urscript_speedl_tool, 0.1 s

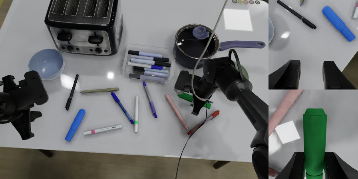R 216 647 261, 0 100 1, 41 -1 91, 21. L -274 508 181, 4 95 31, 38 27 -89, 26. Camera 692, 0 91 42, 100 0 0

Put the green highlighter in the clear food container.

speedl(in_tool([0.009, 0.016, -0.165, -0.19, 0.11, -0.02]), a=5) # right
rq_move(255) # right
speedl(in_tool([0.000, 0.000, 0.000, 0.00, 0.00, 0.00]), a=5) # left
rq_move(179) # left
